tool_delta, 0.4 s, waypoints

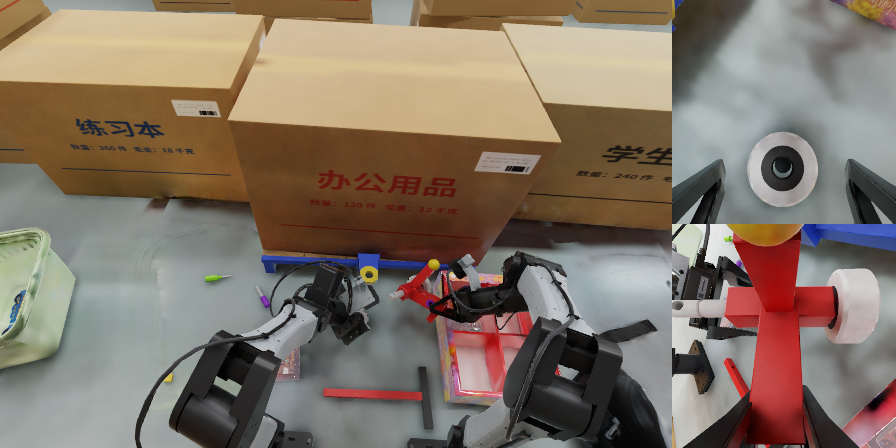R 240 719 327, -76 63 17, 61 61 50, 28. L 60 803 344, 57 77 29, 45 0 -89, 83. Camera 863, 1 79 62, 100 -1 0

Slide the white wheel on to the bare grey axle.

R499500500500499501472 L497495513502503502501
